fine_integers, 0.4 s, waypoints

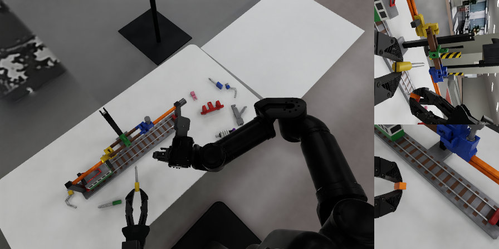R 497 -83 124, 44 17 -88, -68 -58 -44, 11. L 442 73 164, 77 -62 -14, -63 -76 -12, 15. Camera 242 6 1053, 28 -27 -92, -69 -72 0
49667,-8315,12383,-24760,11990,-4673,1143,44168,7291,16447,19686,-8299,17829,1544

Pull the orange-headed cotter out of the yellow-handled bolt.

49642,-8341,12360,-24752,11992,-4684,0,44712,7674,16613,19085,-4481,16986,0
